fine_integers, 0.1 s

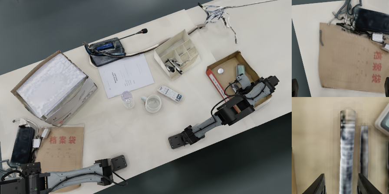R 132 -605 59, 25 6 -97, 18 -98 -1, 37. L 56 492 337, 12 47 -87, 98 -22 2, 97. Camera 3 11 1331, 22 -8 -97, -34 -94 0
13176,-60495,5941,-30670,-2801,-3927,3712,5606,49178,33688,-21639,-17479,-5836,9748

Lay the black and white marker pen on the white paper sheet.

13176,-60495,5941,-30665,-2818,-3908,3613,4887,49096,35188,-20944,-17427,-6022,9788
